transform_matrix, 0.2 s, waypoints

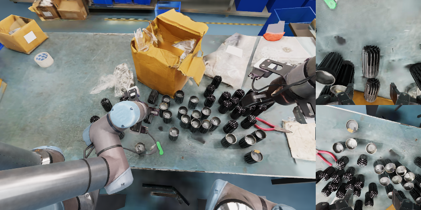R 344 -299 308, 26 6 -96, -21 98 0, 70. L 420 82 106, 53 -10 -84, 18 98 -1, 66. Camera 72 -1 750, 50 4 -87, 5 -100 -2
right matrix: -0.943 -0.207 0.260 0.344 -0.199 0.978 0.057 -0.299 -0.266 0.002 -0.964 0.308; gripper: 0.070
left matrix: -0.828 0.180 0.531 0.420 0.148 0.984 -0.104 0.082 -0.541 -0.007 -0.841 0.106; gripper: 0.066

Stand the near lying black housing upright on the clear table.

right matrix: -0.946 -0.202 0.254 0.344 -0.194 0.979 0.055 -0.299 -0.260 0.002 -0.966 0.308
left matrix: -0.828 0.186 0.529 0.420 0.156 0.982 -0.101 0.082 -0.538 -0.001 -0.843 0.066
